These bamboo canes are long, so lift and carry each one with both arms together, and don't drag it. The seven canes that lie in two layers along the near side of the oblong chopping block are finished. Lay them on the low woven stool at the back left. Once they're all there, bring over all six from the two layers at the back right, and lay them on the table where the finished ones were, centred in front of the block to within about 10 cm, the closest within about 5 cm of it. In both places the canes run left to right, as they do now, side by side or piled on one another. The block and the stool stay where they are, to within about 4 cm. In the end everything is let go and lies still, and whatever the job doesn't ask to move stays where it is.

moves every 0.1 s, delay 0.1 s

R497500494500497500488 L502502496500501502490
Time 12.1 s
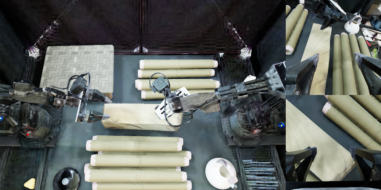C563 R526707340483590540424513436065 L473684324595531493502470405064

R495501489499495500488 L504504492501502504490
R489502472498487501493 L508506480503503508494
R482501457498480502500 L512506470505505510500
R479501441497474503500 L513505460508506511500
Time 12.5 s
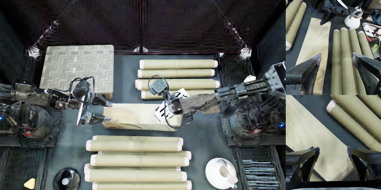C563 R524708334478591536431512428053 L474688319591541490502472404055

R478500433497472503500 L513504457509505511500
R480498429496471504500 L512499454511504509500
R483496428496471505500 L510496453512503506500
R487495427496472505500 L507490451512502502500
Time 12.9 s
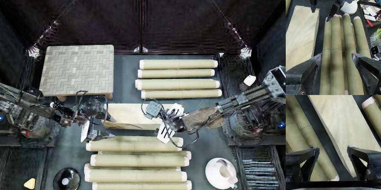C563 R519710312467591523459508409053 L478691303583554491500482402055

R490493426496472506500 L505487450512502500500
R494493431496474506500 L502483452511502497500
R497493436496476505500 L500481456509501496500
R498493452497483504500 L499482468507500495500
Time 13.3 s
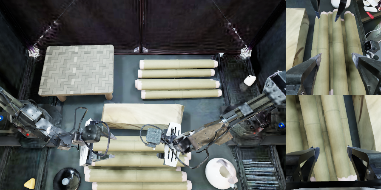C563 R519709290458590508488503401053 L478689286583556495498495400055

R499493465497488503500 L500484478504499495500
R497493479498493503500 L501487489502499496500
R497493488499497503500 L503490496
R496494491499498502500 L503491498
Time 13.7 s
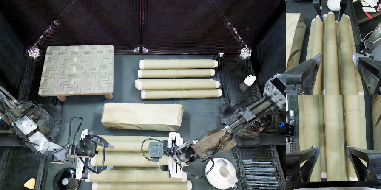C563 R519709283457590503497502400053 L477687281584555498498499400055

R497494492 L503491498
R497494492 L503491498
R497494492499498502500 L503492498
R497495494 L502494498
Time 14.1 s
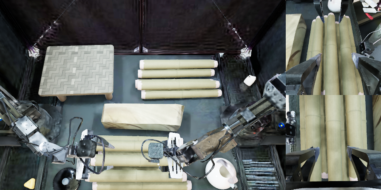C563 R519709282456590502497501400053 L478686281584554498499499400055

R499497496 L501495499
R499498498 L500497500
hold
hold
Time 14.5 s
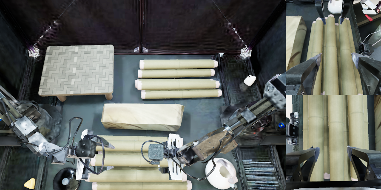C563 R519708281455589501498501400053 L478685280585553498499499400055

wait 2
R502499494 L502499494
R504499488 L504498488
R513503479502500503500 L502512479503500507500
R520508474505501506500 L498524474506500514500
R530516473510499511500 L489544474510499525500
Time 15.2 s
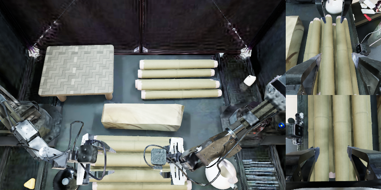C563 R520707276452588502498501400053 L479686276583556499499500400055

R535520476515498515500 L482558476513497533500
R533521484516497516500 L479561483513495535500
R527520491516496516500 L479558488512495533500
R516518499512498511500 L485543493507496523500
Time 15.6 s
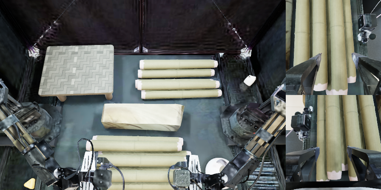C563 R532712265435575512498514401053 L473706267553584513498516401055

R510517503509499506500 L492531495504497513500
R505513506506500502500 L498516498501497506500
R502509508504501500500 L500507501501498503500
R502507508503501500500 L501503502
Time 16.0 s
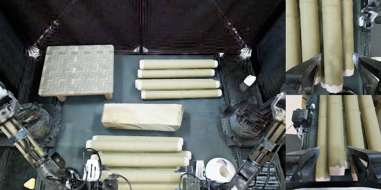C563 R534715264430570515499520402053 L471714265543589516498519402055

R502505508 L501502503
R502505508 L500502503
R502505507 L500502503
R502504506 L500502503
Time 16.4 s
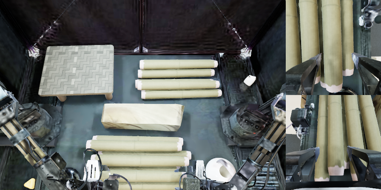C563 R534716265430570516498521402053 L471714265543589516498519402055

R501503504 L501501503
R501502502 L500501502
hold
hold
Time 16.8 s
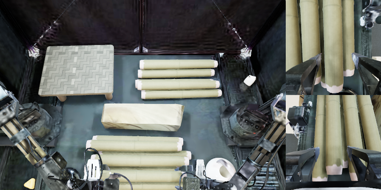C563 R534717266430570517498522402053 L471714266542589517499519402055

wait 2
R500505501 L499506502
R500510502 L500511503
R500518504 L500520505
R500523505 L500525507
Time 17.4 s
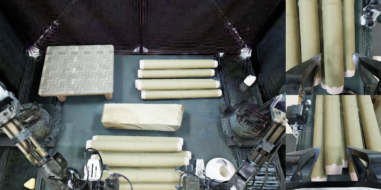C563 R535719267430570518497522402053 L471716266542589517498519402055

R499521506 L499523507
R499516505 L499518506
R498512505 L499512504
R498509505 L499510504
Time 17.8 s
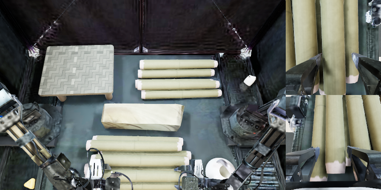C563 R535726268430570517499522402053 L471723268542589517498519402055

R498506504 L500507503
R499503504 L500504501
R498501503 L499502501
R498501503 L499502501
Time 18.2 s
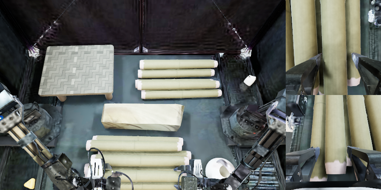C563 R535727268430570517499522402053 L472725268542589517498520402055

R498501503 L499502501
R498501503 L498502501
R498501503
R499501503
R499501503
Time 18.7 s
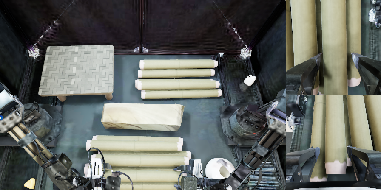C563 R535727268430570516499522402053 L471725269542589517499519402055

R499501503
R499500503
R499500503
R499500503
R499501503
R499500503500501499476 L500499499500501499474
R499500503500501499476 L500499499500501500474
R500500501500500500486 L500499498500501500482
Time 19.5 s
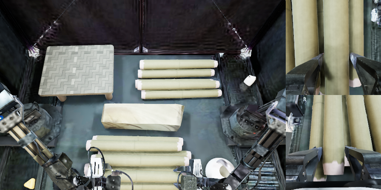C563 R535727268430570517498522402043 L471725269542589518499520402048

R500500500500500500488 L500499498499501500482
R500500501500500500488 L500499498499501500482
R500500500500500500488 L500499498
R500496501 L500495498
R500492500 L500491498
R500478501 L500477498
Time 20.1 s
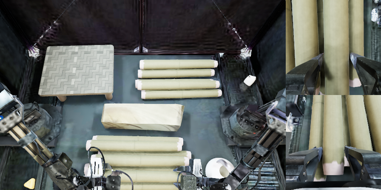C563 R535727269431570517498522402043 L471725270542589518499520402049

R499465500 L500465498
R497456504 L498455501
R494453508 L495452507
R488453521 L489452520
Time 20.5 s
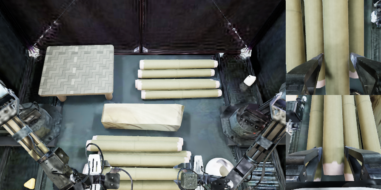C563 R533716272431570518499523403043 L470714272541589518499520402049

R484455530 L485454530
R477458545 L478458546
R473462556499500502490 L473462556
R470467564 L470469563500499498490
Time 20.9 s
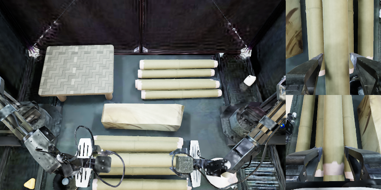C563 R526703286431570517499523403043 L462700286542589517499519402049

R469473566 L469474566
R469477568498500502490 L468480568
R468479568498500503490 L467483569
R468479566497500503490 L466486568
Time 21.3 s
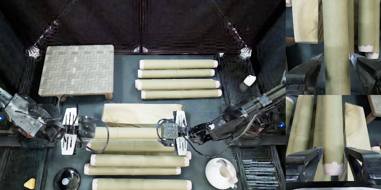C563 R516696308431570517500524403043 L452692307544588517500519402049

R467479564497500503490 L466489567501499501490
R469482560496500503490 L468492564
R470484556496500503490 L469495561501498503490
R473486549496500504490 L471497555500498504490
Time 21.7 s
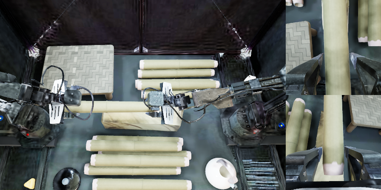C563 R503691335429569516502525403043 L440686333546587518500520402048

R475488545496501503490 L474498550500498503490
R477490542495501503490 L475501548500497504490
R478490542495501503490 L476500548499497503490
R476490547495501503490 L474501552499497503490
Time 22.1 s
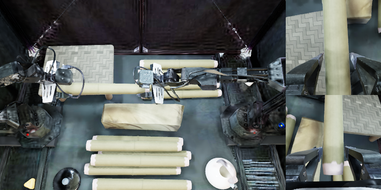C563 R495689352428568514503524403043 L432684350546587520500522403048

R476489552496501503490 L473499558499496503490
R474489562496501503490 L471498566499496503490
R473489568497500503490 L469499572498496503490
R472490574498500504490 L468500577498495501490
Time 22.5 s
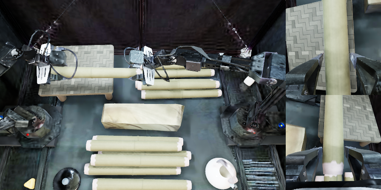C563 R486688372427567512504521402043 L422683370543588521500523403048

R472491575498500504490 L468502578498495501490
R474494574499500504490 L469506577498496501490
R475497571499500504490 L469510575499496501490
R478502563500500504490 L472517567499496500490
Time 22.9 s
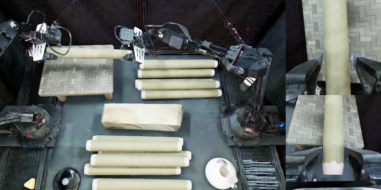C563 R476691398426567510505520402043 L413685395542589520501522402048

R482506555500500504490 L475522558500496500490
R487513539501500504490 L480528543500496500490
R490517528501500504490 L483533532500496500490
R494517516501501504490 L486533521500497500490
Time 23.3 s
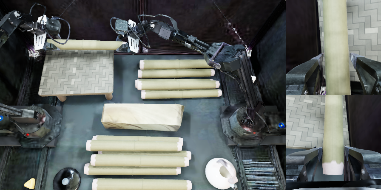C563 R471701412426566509505519402043 L408695409541589520501522402048

R496518507500501503490 L488534512500496500490
R497513501 L489529506500496500490
R497508499 L489525504499496500490
R497500499 L489517504499496500490
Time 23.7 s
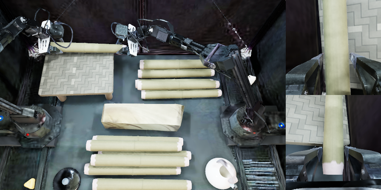C563 R471710414425566509505520402043 L408704412541589521501523403048

R497497499 L489513504499496500490
R497493498 L489509503499496499490
R497493498 L490507502498496499490
R498493498 L490505502498496500490
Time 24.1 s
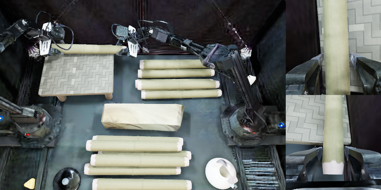C563 R471710414425565509505519402043 L408706412541588522501523403048

R497493498 L490505502498496500490
R497493498 L490506502498496500490
R497492499 L490505502498496500490
R498494499 L491504502498497500490
R498494498 L491503501499497500490
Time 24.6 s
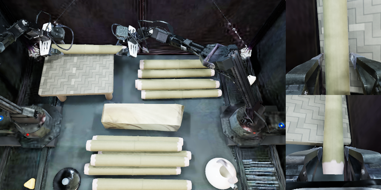C563 R471710414424565509504519402043 L407707412541589521502522403048

R499494499 L492502501
R499495499 L493501501
R499494498 L493501501
R500495499 L492501501
R500495499 L493501501
R500496499 L493501501
R500496499 L492501501
R500496499 L492501501
R499495499 L492501501
R500495500 L493501501
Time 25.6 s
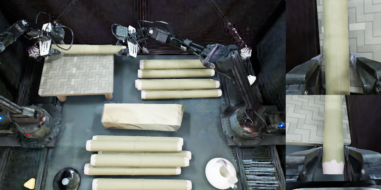C563 R470710414424565510504519402043 L407707412542588521502522403048

R499495499 L493501501
R499496499 L493502501
R499496498 L492504501
R500496497 L493506502
R500497497 L493507502
R500497497500499500514 L493505501499497500514
R500497497500499500507 L493503501499497500508
R499497498 L495502501499498500505
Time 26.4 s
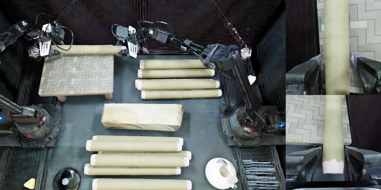C563 R471711413425565509504519402051 L403709413540589523506522403057

R498495499 L506501497
R498494499 L510500497499503500500
R498494499 L509500497
R498494499 L507500498
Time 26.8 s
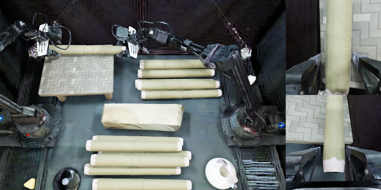C563 R471711413425565509504519402049 L404709413540589522506522403056

R498490498 L504494498
R498485497 L501488498
R500471490 L503472491
R501458483 L504457487
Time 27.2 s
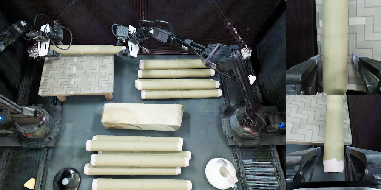C563 R472707413425565509504519402049 L404707411540589520505519402056

R508457467501502498500 L509452473504502500500
R514465450501502494500 L513454461504503500500
R520480434502501492500 L520469447503503500500
R524492428502501492500 L523483439502503500500
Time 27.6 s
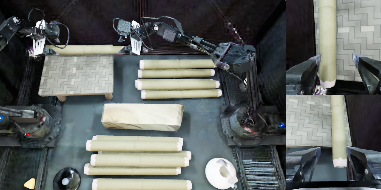C563 R477692400428568513501520402049 L409692399541589522504522403056

R530504425501502493500 L528495432502502500500
R534512423501502493500 L531502428501502500500
R536517422501501493500 L532508427501503501500
R536521421501500493500 L532511428502503501500
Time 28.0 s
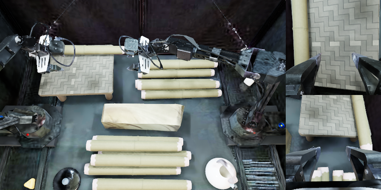C563 R490691374434573516499521402049 L421691374542588522504522403056

R533522428502500494500 L530513434502503501500
R530522434502500495500 L528513441502504501500
R528523442502499495500 L524512448503504501500
R526523446502498495500 L523512452503504501500
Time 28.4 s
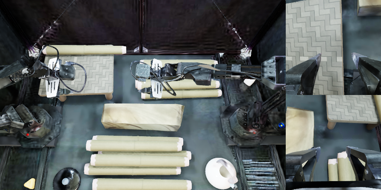C563 R502695351437576519497522402049 L432695351543588520503521402056

R526524445502498496500 L525512452504504500500
R526524443502498496500 L526513451504504501500
R530527435502498495500 L531515443504504501500
R534529430502498494500 L533517437504504501500
